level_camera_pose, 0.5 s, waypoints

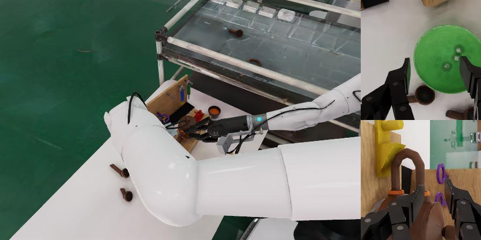R 34 781 533, -92 39 9, -36 -90 23, 23. L -113 789 442, 0 94 33, 55 27 -79, 51. Camera 928, 0 79 61, 100 0 0
R509695383408539509464410523023 L472697360500594533555527421051

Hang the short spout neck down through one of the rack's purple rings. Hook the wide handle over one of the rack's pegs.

R509674387415543470458410490024 L456712331475592529510532406052
